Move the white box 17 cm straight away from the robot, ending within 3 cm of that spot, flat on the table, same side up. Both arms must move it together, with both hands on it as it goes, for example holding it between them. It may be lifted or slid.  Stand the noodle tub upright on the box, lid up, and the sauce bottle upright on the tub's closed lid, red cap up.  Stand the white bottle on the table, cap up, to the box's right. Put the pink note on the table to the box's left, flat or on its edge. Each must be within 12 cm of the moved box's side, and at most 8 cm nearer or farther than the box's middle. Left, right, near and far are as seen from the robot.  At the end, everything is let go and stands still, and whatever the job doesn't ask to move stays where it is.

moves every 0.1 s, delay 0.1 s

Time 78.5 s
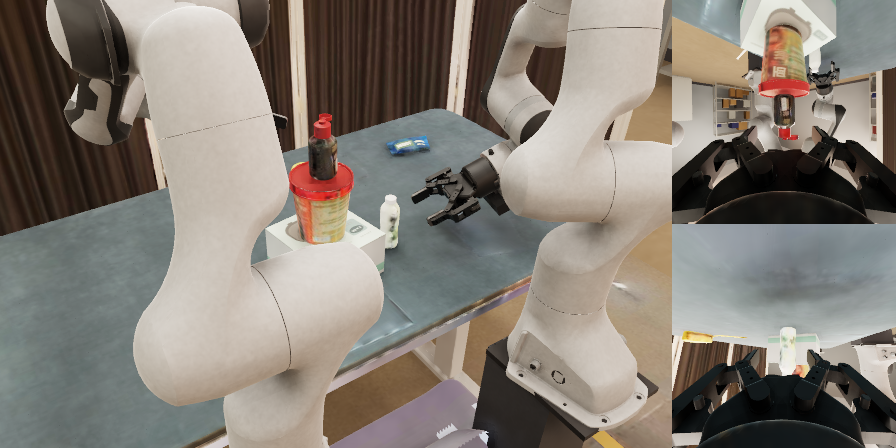C535 R539675515412541475528502404075e587541479 L474619492595523480521498598085e452545412

R507487492497498500500 L496496501498501498500
R507487492496498500500 L496496501498501498500
R507487492496498500500 L496496500
R507487493497499499500 L496496500498501498500
R507487493497499499500 L496496500498501498500
R507487493497499499500 L496496500498501498500
R507488493497499499500 L496496500498501498500
R507488493497499499500 L496497501
R507488493497499499500 L497498501
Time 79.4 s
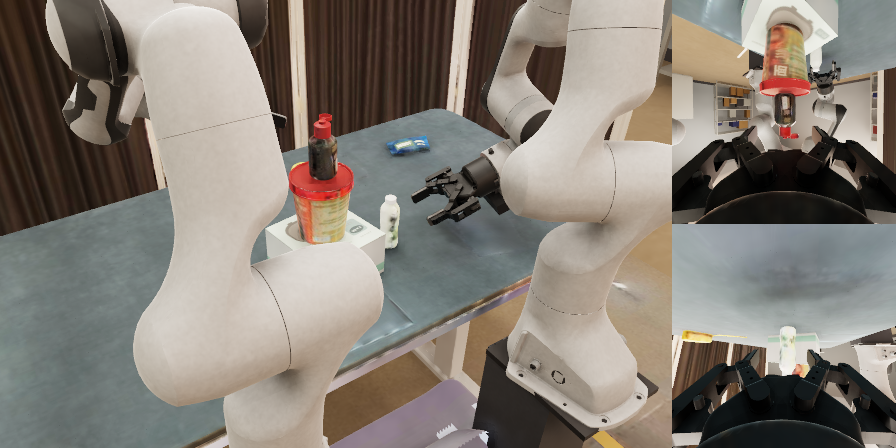C535 R539675515412541475528502404075e587541479 L473619492595522479522498598085e451545412

R507488493497499499500 L499499502
R507488493497499499500
R506488494
R504490494
R502494495
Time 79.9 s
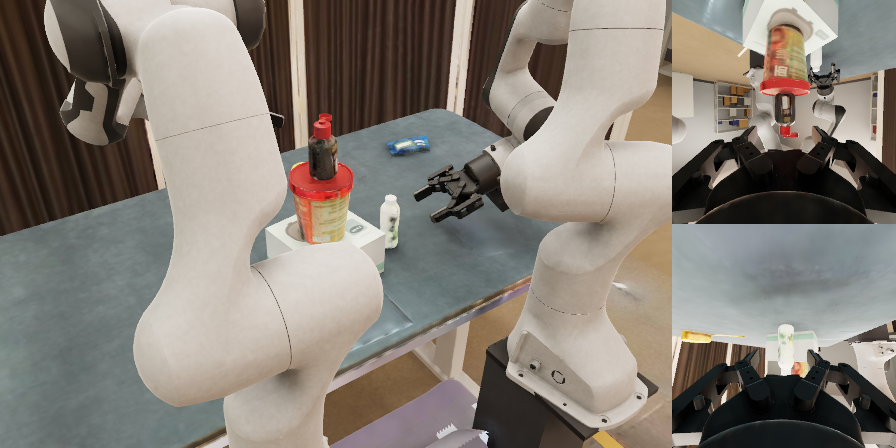C535 R541673515413541474529499404075e587540478 L472619492595521479522499598085e451546413

R500498495
R499500496
R499502497
R499502498
R499502498
